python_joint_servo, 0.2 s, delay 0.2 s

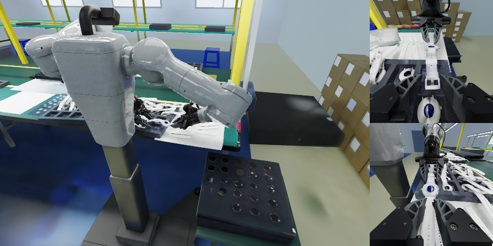R joints -146 -28 110 -109 32 -24 64, 178 -209 55, 4 89 -45, 100 -5 0, 19. L joints 161 95 -104 -124 -81 -39 23, 185 -82 38, -4 -79 -62, -100 6 0, 41. Camera -600 -436 612, 81 17 -56, 21 -98 0
right.servo_j([-2.553, -0.486, 1.914, -1.909, 0.555, -0.412, 1.116])
right.gripper.move(0.019)
left.servo_j([2.811, 1.665, -1.812, -2.169, -1.411, -0.685, 0.410])
left.gripper.move(0.041)

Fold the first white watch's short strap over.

right.servo_j([-2.553, -0.486, 1.914, -1.908, 0.558, -0.413, 1.118])
right.gripper.move(0.000)
left.servo_j([2.825, 1.644, -1.776, -2.171, -1.369, -0.712, 0.425])
left.gripper.move(0.040)
